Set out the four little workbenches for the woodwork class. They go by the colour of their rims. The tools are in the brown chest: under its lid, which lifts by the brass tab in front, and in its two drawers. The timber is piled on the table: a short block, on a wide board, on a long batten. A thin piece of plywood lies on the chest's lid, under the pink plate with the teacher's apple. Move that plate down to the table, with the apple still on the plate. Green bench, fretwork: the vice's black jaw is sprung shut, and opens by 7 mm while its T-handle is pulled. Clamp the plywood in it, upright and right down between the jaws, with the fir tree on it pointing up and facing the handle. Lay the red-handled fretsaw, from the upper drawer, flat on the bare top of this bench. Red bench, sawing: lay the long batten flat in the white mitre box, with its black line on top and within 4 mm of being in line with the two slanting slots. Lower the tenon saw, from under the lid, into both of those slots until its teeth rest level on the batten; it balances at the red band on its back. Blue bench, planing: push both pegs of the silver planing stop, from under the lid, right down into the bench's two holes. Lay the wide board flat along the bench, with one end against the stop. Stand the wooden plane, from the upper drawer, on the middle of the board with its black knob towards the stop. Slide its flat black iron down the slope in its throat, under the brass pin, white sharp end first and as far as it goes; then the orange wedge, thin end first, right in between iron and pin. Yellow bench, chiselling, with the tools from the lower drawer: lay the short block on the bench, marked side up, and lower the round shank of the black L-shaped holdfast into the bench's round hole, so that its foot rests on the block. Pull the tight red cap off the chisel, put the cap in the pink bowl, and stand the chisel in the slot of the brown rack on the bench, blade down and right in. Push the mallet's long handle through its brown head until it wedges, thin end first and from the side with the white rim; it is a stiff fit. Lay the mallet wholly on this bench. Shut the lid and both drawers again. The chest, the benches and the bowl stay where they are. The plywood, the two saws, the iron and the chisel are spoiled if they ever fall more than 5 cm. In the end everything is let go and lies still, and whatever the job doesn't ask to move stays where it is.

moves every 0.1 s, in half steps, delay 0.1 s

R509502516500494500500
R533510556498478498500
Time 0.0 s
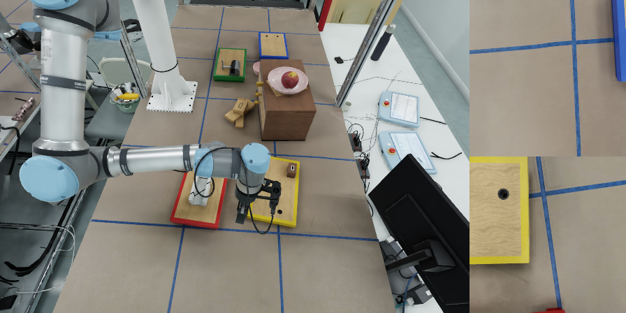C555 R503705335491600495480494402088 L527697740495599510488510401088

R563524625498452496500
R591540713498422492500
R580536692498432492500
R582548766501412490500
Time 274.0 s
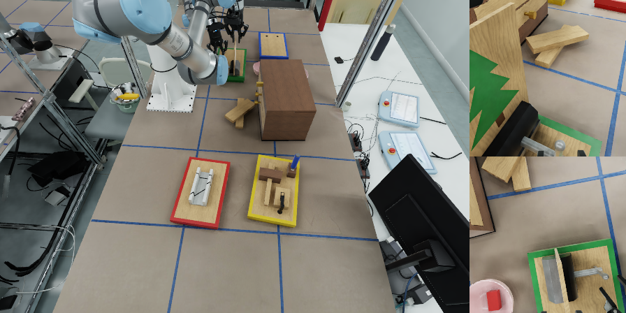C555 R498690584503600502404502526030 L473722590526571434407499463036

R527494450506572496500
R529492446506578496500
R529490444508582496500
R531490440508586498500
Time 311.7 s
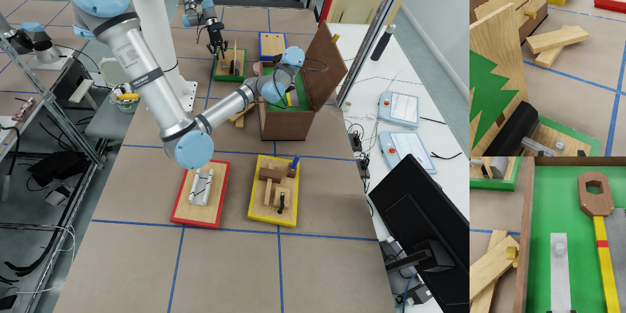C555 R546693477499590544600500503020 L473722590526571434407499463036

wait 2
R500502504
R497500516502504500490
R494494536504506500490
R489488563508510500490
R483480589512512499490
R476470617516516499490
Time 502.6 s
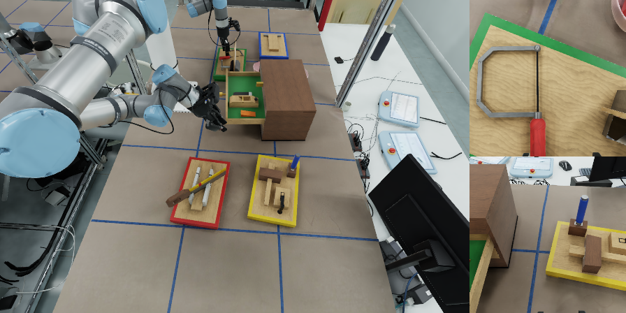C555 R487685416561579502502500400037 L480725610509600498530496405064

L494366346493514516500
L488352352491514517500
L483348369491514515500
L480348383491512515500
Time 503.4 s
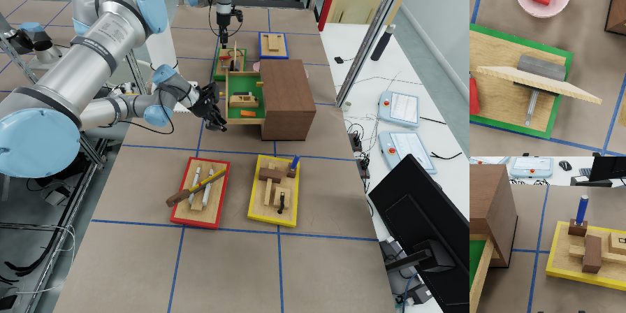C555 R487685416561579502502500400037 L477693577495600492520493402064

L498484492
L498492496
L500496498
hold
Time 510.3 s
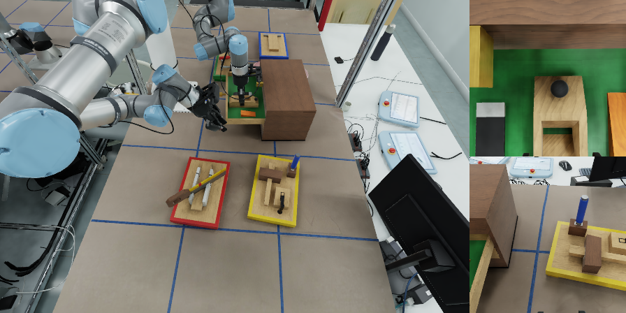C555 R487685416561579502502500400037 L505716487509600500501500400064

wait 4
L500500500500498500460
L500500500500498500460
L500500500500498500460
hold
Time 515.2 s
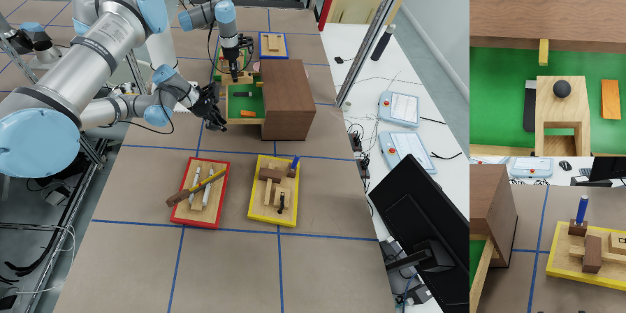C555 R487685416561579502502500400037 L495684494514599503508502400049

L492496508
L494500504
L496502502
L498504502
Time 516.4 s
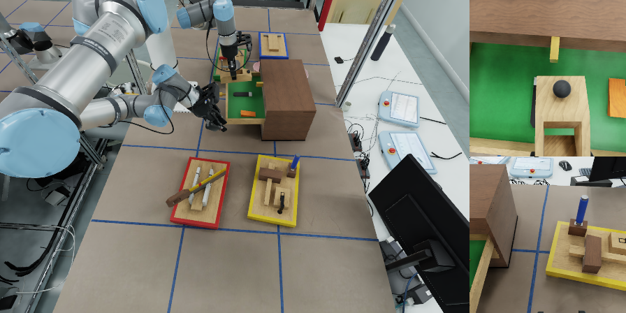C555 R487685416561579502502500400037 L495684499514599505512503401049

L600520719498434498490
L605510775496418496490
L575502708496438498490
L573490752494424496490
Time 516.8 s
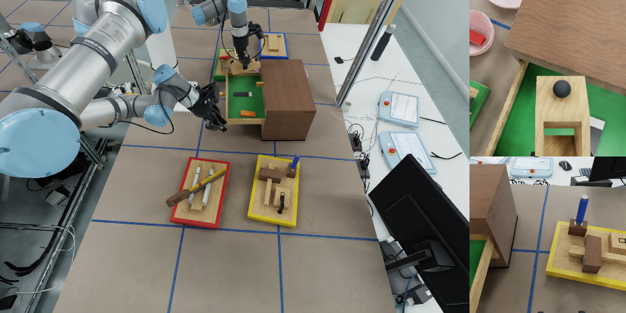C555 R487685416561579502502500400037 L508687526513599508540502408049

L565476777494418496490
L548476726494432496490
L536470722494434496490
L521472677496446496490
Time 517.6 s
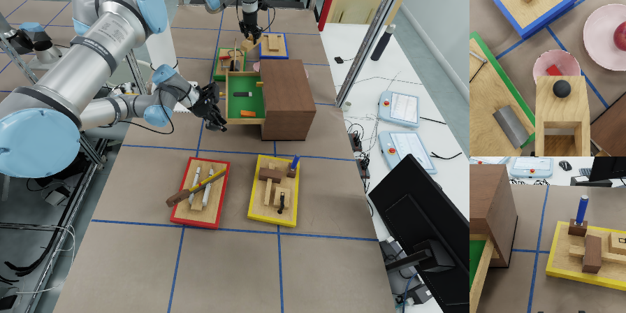C555 R487685416561579502502500400037 L517684573511599510578498438049

L503494510
L502496504
L502496502
hold
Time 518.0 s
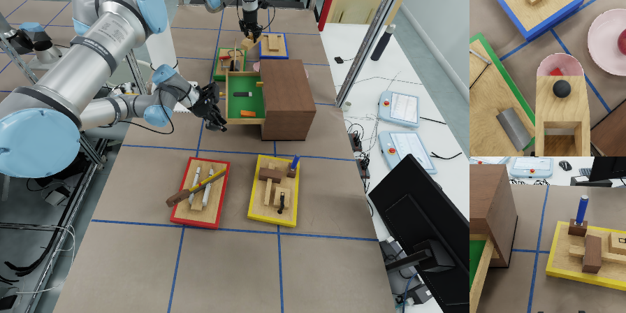C555 R487685416561579502502500400037 L517683574510599510579498439049

hold
L510506505500498500490
L539530526500490500490
L581564564500478500490
L628604617500466502490
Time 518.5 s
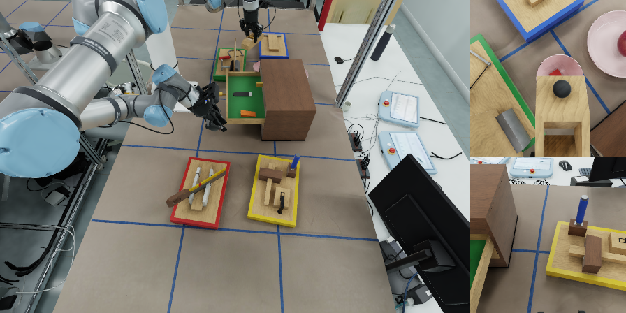C555 R487685416561579502502500400037 L519684576510599510580498440049

L670638679500452504490
L642616657500460504490
L655632708500452504490
L611596662500464504490
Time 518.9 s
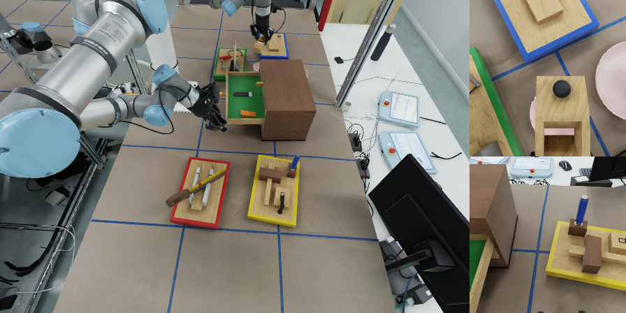C555 R487685416561579502502500400037 L536697591507599511589499454049

L624612720498456504490
L591584673498466502490
L598600731496458502490
L572576682496468502490
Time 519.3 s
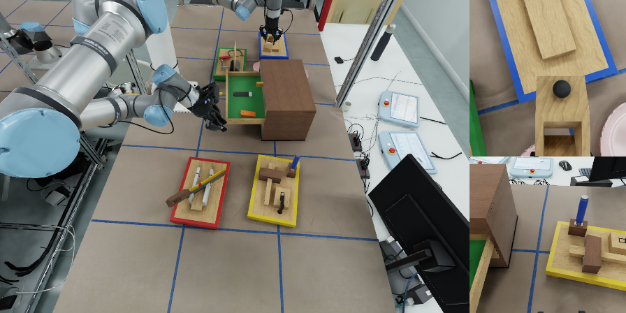C555 R487685416561579502502500400037 L550709614504599512595500469049

L572586731496462502490
L562588755494458502490
L545570710496466502490
L533564707496468502490
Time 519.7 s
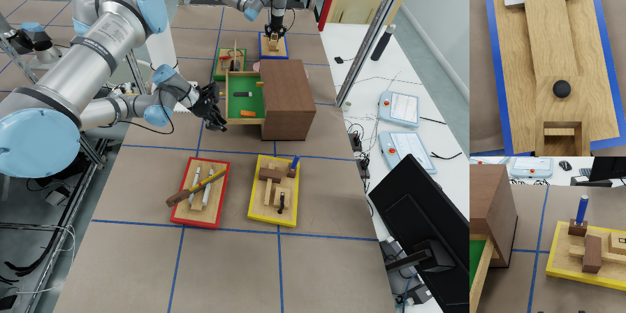C555 R487685416561579502502500400037 L560719640502599511599500484049

L521550663496474502490
L512536616498482502490
L506524574498488500490
L502514542498494500490
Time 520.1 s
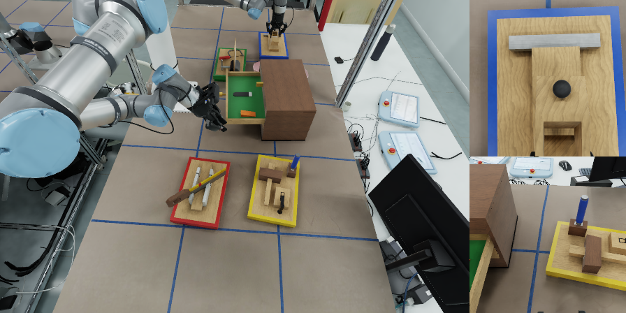C555 R487685416561579502502500400037 L563725660500600509600501495049

L499508522
L499506512
L498504506
L498504504
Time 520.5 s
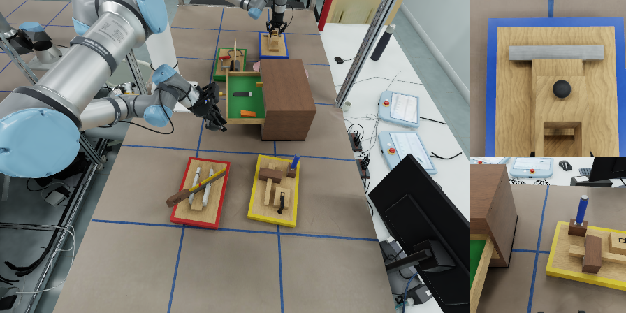C555 R487685416561579502502500400037 L563726664500600508600501497049

hold
hold
hold
hold
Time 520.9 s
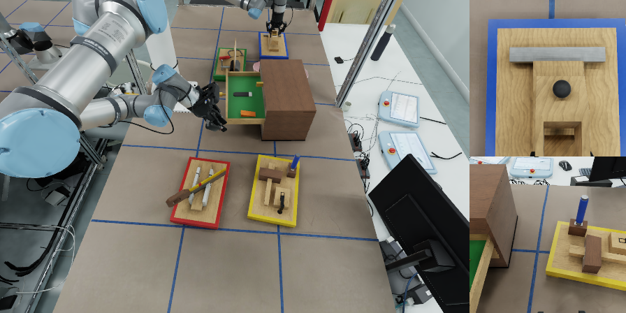C555 R487685416561579502502500400037 L563726664500600508600501497049

hold
L500504498
L500508498
L500512498
L500514498
L500514498
L500514498
L500512498
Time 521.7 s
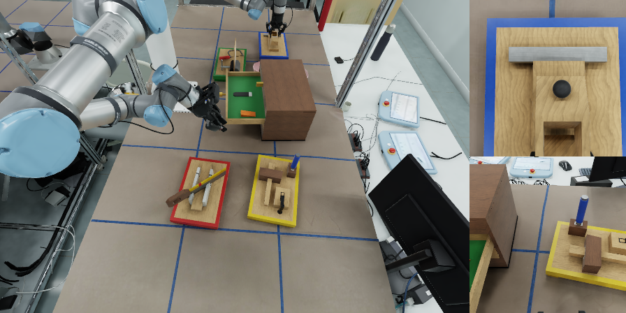C555 R487685416561579502502500400037 L563728665500600508600501497049

L500510496
L500510496
L500510496
L500510496
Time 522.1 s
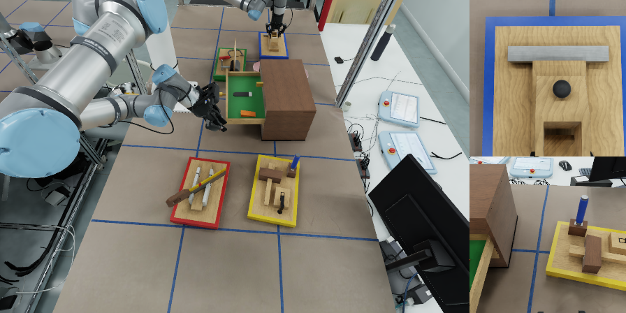C555 R487685416561579502502500400037 L563729665500600508600501497049

L500508496
L500508496
L500508496
L500508498
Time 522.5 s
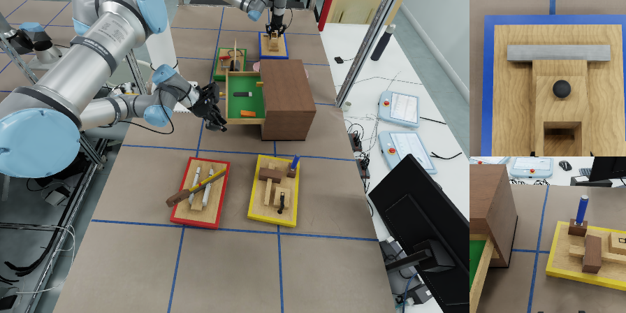C555 R487685416561579502502500400037 L563730665500600508600501497049

L500510498
L500510498
L500510498
L500506496
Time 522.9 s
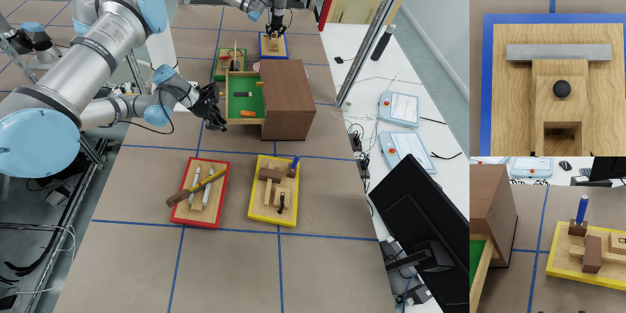C555 R487685416561579502502500400037 L563731665500600508600501497049

L500504496
L500502496
L500502496
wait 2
L500500498502500500516
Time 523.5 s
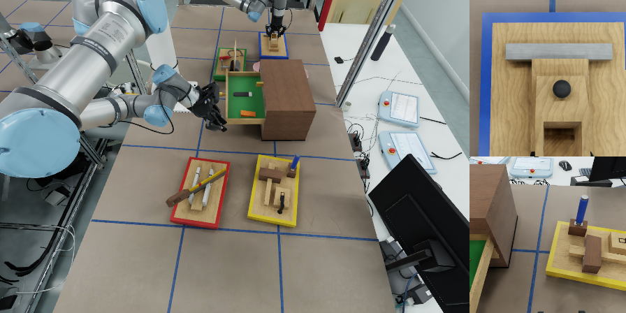C555 R487685416561579502502500400037 L563732664500600508600501497049

L500500498502500500517
L500500500502500500517
L500500500502500500517
L498500500500500500515
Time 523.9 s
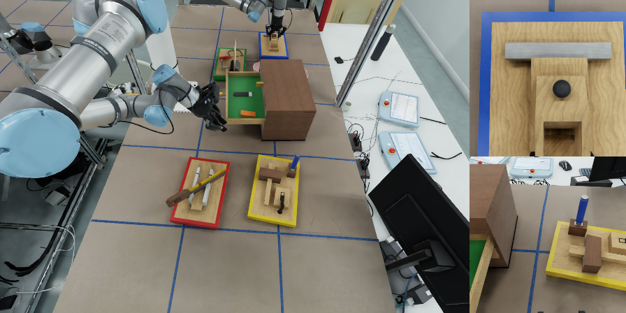C555 R487685416561579502502500400037 L563732664500600509600500497058

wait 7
L502492500
L502484500
L502472498
L502464498
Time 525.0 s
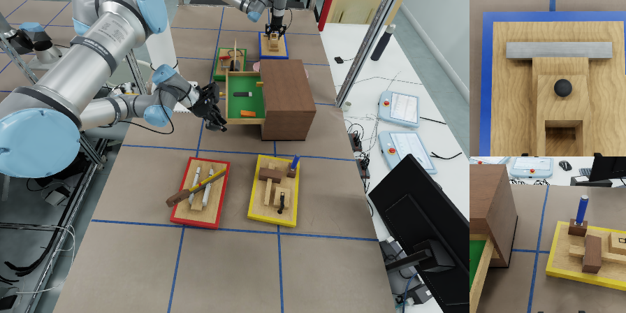C555 R487685416561579502502500400037 L563731664500600509600500497066

L502456498
L502454496
L500454496
L500458496
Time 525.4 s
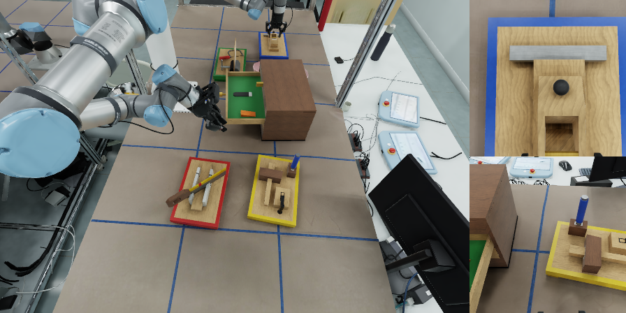C555 R487685416561579502502500400037 L563726664500600509600500497066

L502468496
L502480498
L502488498500500500482
L502494498500500500482
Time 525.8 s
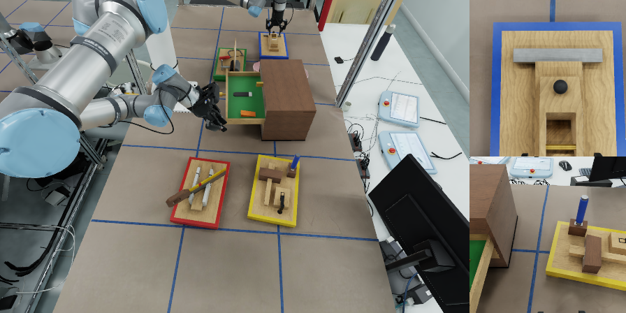C555 R487685416561579502502500400037 L563722664500600509600501497066

L502496498500500500482
L502496498
L502498498500500500495
hold
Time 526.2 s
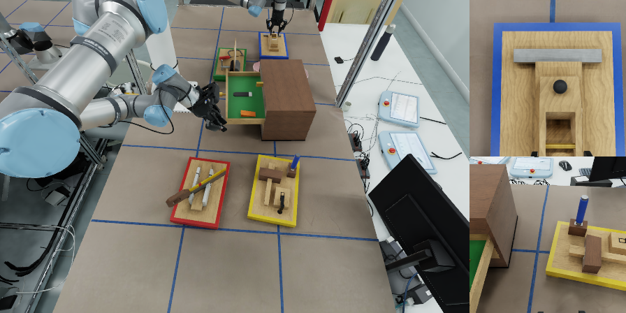C555 R487685416561579502502500400037 L563722664500600509600501497048

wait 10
L497500474502508500500
L485500403506528498500
L461498302512558497500
L423488188518592495500
L427488223516580495500
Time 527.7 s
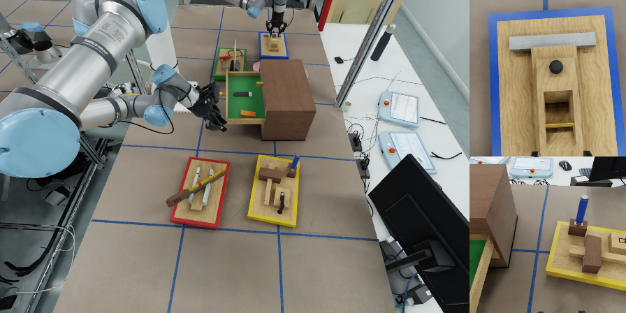C555 R487685416561579502502500400037 L561722654501599511599500487047

L439488291510562495500
L402476247510576493500
L420480308508558496500
L367460229510584493500
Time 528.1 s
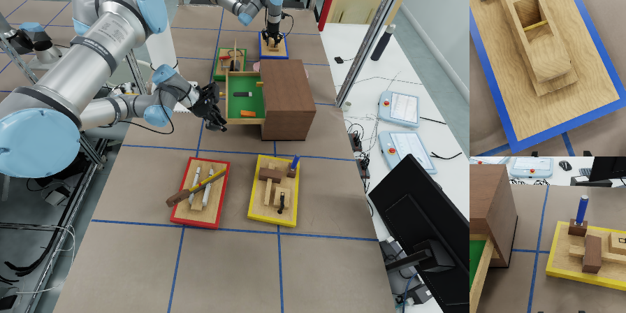C555 R487685416561579502502500400037 L553720623508599515590500457047

L391464285506566494500
L344442238506584492500
L375452300504564494500
L344434280504576492500
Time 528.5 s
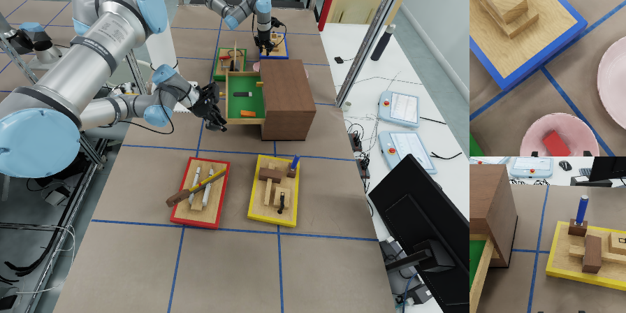C555 R487685416561579502502500400037 L539716594515598515573500431047

L379446338502556494500
L367438337502560494500
L387444368500550494500
L415456404500536496500
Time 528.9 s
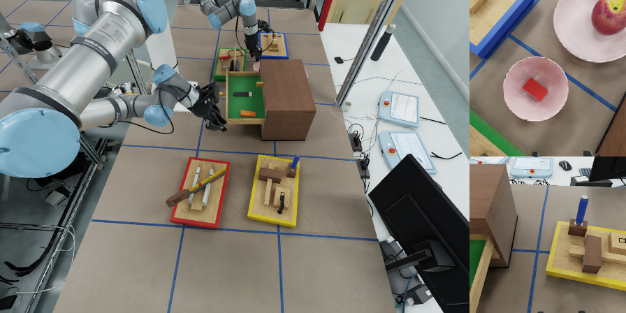C555 R487685416561579502502500400037 L523710572521597512552499415047

L443470439500524498500
L468482466500512498500
L483490481500506500500
L491494490
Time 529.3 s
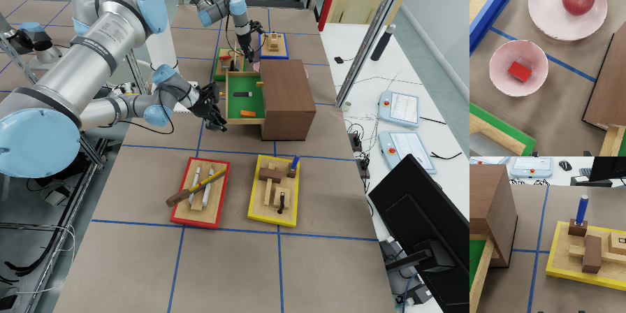C555 R487685416561579502502500400037 L515706563524597509542498409047

L494496494
L496498496
hold
hold
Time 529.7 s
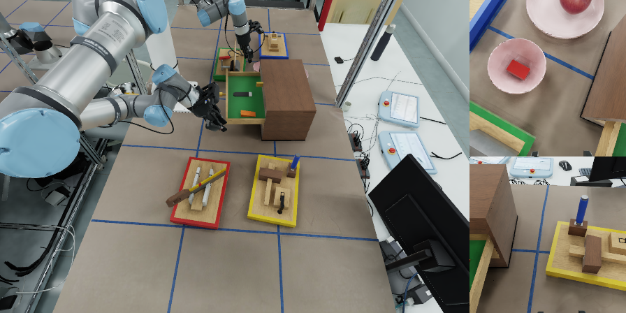C555 R487685416561579502502500400037 L514705562524597509541498409047

hold
L500506468500506498500
L492514386502524498500
L474522281504546496500
L475520295504542496500
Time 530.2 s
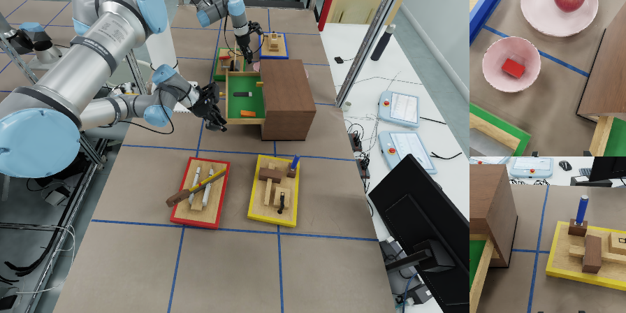C555 R487685416561579502502500400037 L514705557524597508537498407047

L452512230504554496500
L459506294504542496500
L442496267504546496500
L443490297504540496500
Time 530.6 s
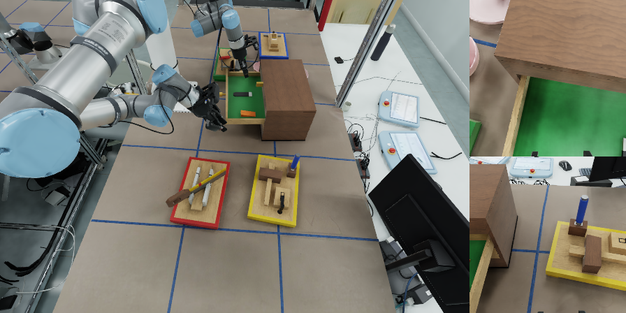C555 R487685416561579502502500400037 L510707529527596504518499402047

L454490346502530498500
L469492400502520498500
L483496445500512500500
L493498472
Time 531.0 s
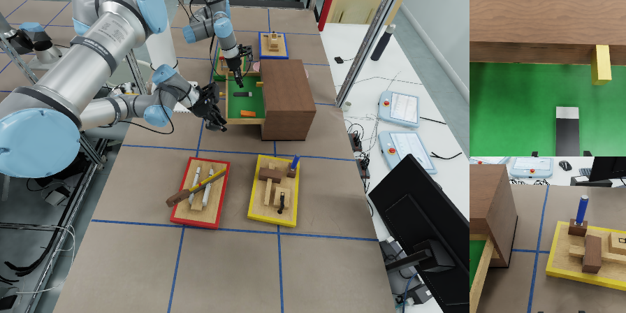C555 R487685416561579502502500400037 L504706509529596501504500400047

L497500488
L500502494
hold
hold
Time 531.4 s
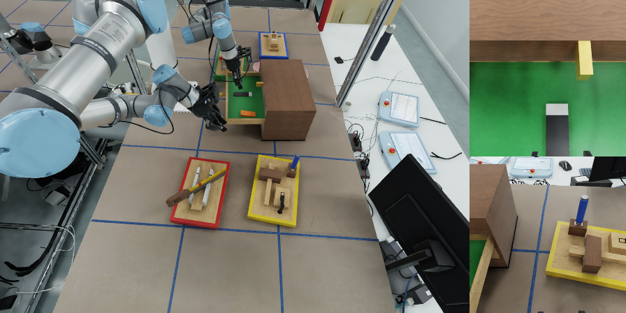C555 R487685416561579502502500400037 L503706507529596500502500400047

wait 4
L494508502
L486514503
L480522501
L476528501
L476528499
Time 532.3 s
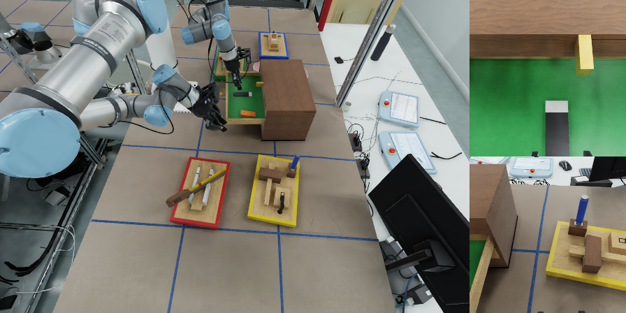C555 R487685416561579502502500400037 L502707506529596501502500400047

L482530499
L488530501
L494530502
L498530502
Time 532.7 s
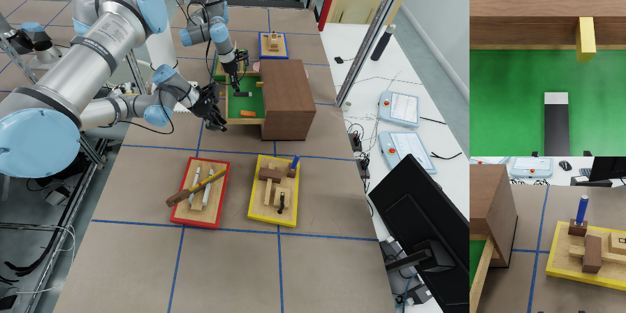C555 R487685416561579502502500400037 L500711506529596500502500400047

L500526502
L502524502
L502522502
L504520502
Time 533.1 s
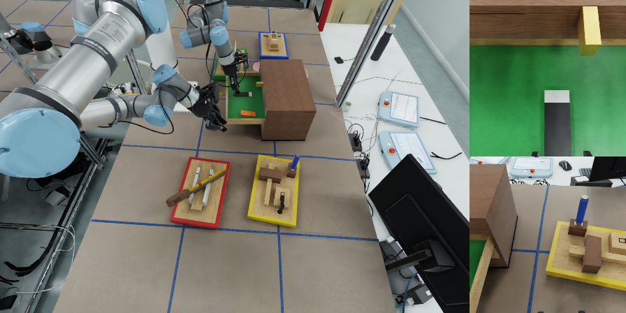C555 R487685416561579502502500400037 L500713506529596500502500400047

L504520502
L504518502
L504516502
L504514502
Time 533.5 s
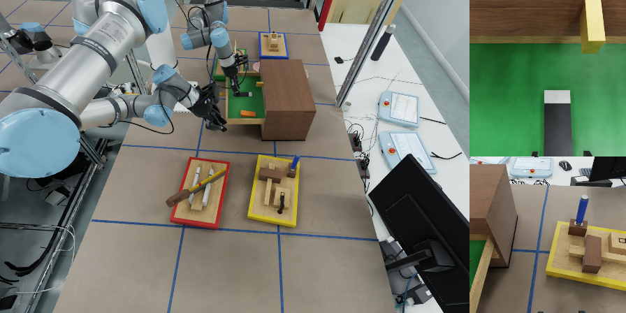C555 R487685416561579502502500400037 L500715506529596500502500400047

L502512502
L502510502
L502510502
L502510502
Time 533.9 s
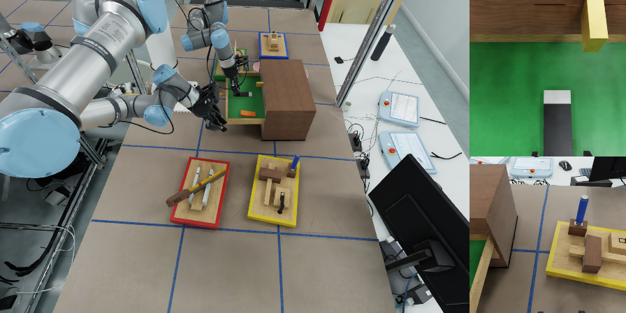C555 R487685416561579502502500400037 L500717506529596500502500400047

L502510502
L502510504
L502510504
L504510504
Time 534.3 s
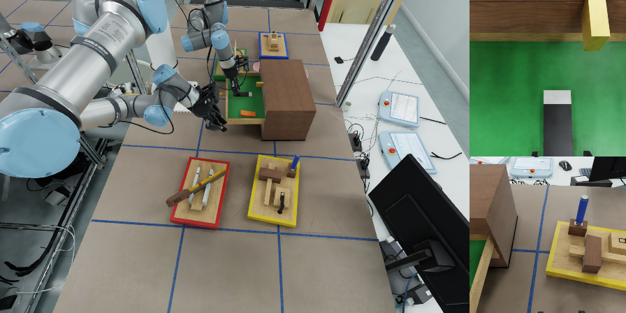C555 R487685416561579502502500400037 L500718506529596500502500400047

L504510502
L504510502
L504510502
L504510502
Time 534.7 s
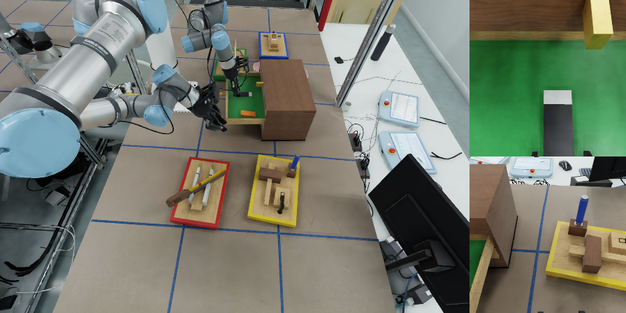C555 R487685416561579502502500400037 L501719506529596500502500400047

L504508504
L502506504
L502504504
L502502504
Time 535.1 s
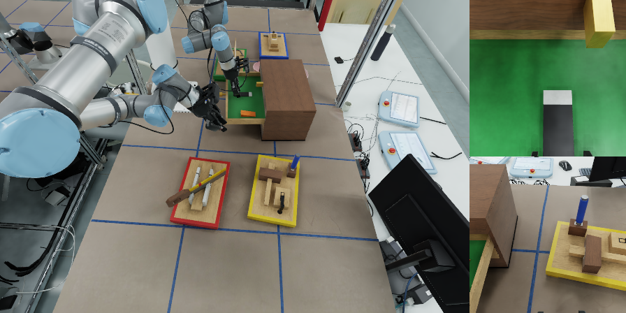C555 R487685416561579502502500400037 L501719506529596500502500400047

L502502502
hold
L502502502500500498460
L502500502500500498460
L502500502500500498460
hold
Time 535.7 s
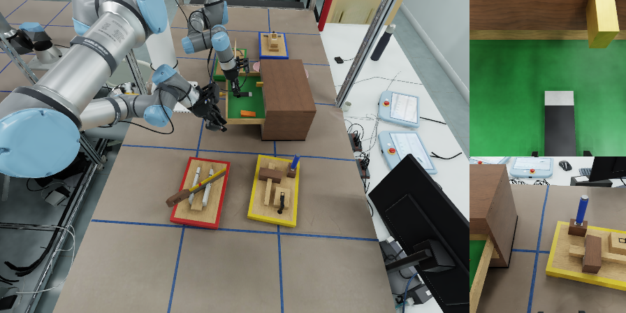C555 R487685416561579502502500400037 L501720506529596500502500400041

L496494500500500500466
L496490502500500500468
L496492500500500500468
L496492500500500500468
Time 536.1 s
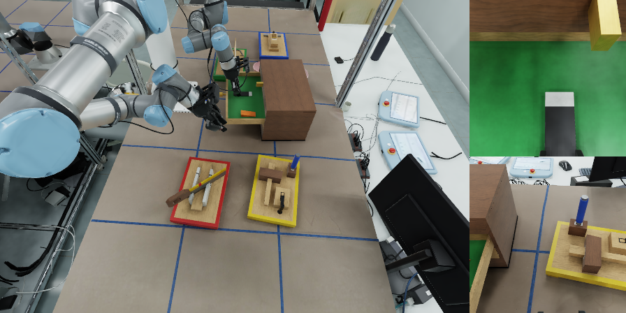C555 R487685416561579502502500400037 L501719507529596501502500400032

L496494498
L496496498
L498498498
L496498498
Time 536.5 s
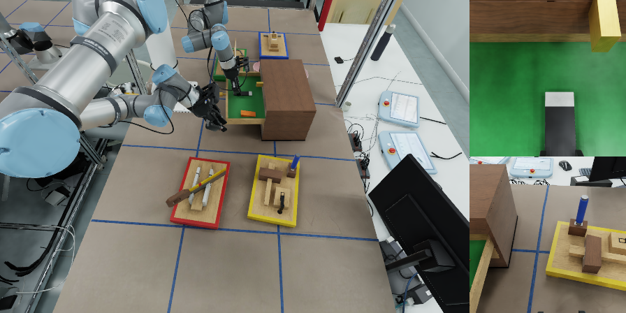C555 R487685416561579502502500400037 L501719507530596501502500400032

L498488496
L500480498
L502470498
L504460496
L506464498
L508460498
